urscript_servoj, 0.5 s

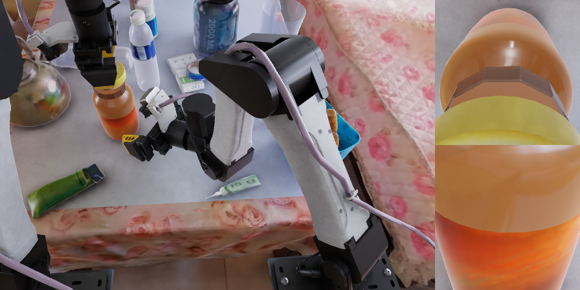R joints 36 137 45 77 -21 -7, 354 105 62, 51 83 -23, 85 -52 3, 93. L joints -12 118 107 -79 0 -107, 388 156 185, -1 1 -100, 99 11 -1, 69. Camera -91 -1 608, 57 -9 -82, -8 -100 6
servoj([0.6346, 2.3934, 0.7881, 1.3448, -0.3666, -0.1278]) # right
rq_move(2) # right
servoj([-0.2047, 2.0672, 1.8598, -1.3796, 0.0077, -1.8752]) # left
rq_move(68) # left

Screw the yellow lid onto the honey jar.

servoj([0.6717, 2.5629, 0.9682, 1.4011, -0.3315, -0.0610]) # right
rq_move(1) # right
servoj([-0.2031, 2.0718, 1.7701, -1.2890, 0.0096, -1.8656]) # left
rq_move(96) # left
